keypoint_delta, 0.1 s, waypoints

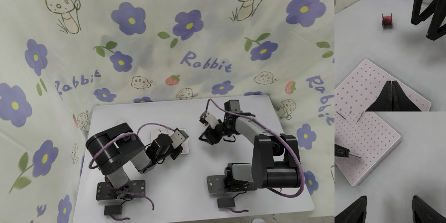R 159 825 370, -57 81 14, 60 29 74, 46. L 58 840 350, 67 49 56, 63 3 -78, 0. Camera 898, -1 86 52, 100 1 0

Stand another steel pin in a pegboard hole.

R500501499504501504498498497 L497502500510496490494496509
